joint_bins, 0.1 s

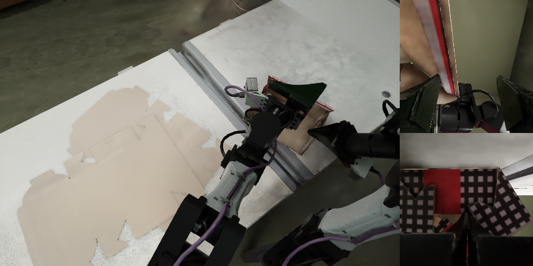R joints -74 97 48 -43 -39 88, 200 -433 65, 60 20 -78, -31 95 1, 0. L joints -63 146 103 51 8 -91, 255 -415 190, 31 -94 14, -4 13 99, 78. Camera 99 -1 685, 39 -25 -89, -54 -84 0

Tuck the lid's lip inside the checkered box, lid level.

128 128 128 128 128 128 0 128 126 127 127 128 128 228
